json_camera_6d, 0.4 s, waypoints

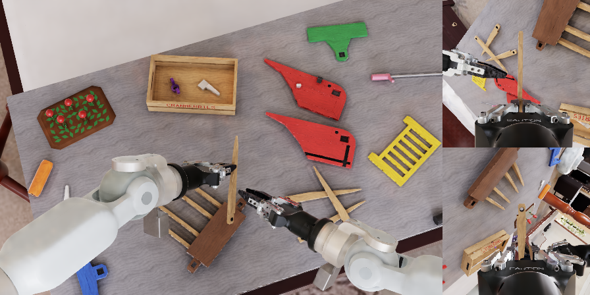R 52 93 1222, -75 -40 53, -61 8 -79, 27. L 23 40 1230, 62 -13 78, -79 -15 60, 7. Camera 1458, 0 -33 -95
{"right": {"position": [0.052, 0.093, 1.222], "rotation": [-0.273, 0.914, 0.299, -0.605, 0.078, -0.792], "gripper": 0.027}, "left": {"position": [0.023, 0.040, 1.230], "rotation": [-0.041, 0.981, 0.192, -0.786, -0.150, 0.600], "gripper": 0.007}}

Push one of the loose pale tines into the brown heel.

{"right": {"position": [0.061, 0.099, 1.216], "rotation": [-0.273, 0.916, 0.296, -0.604, 0.076, -0.793], "gripper": 0.028}, "left": {"position": [0.023, 0.040, 1.230], "rotation": [-0.041, 0.981, 0.192, -0.786, -0.150, 0.600], "gripper": 0.000}}
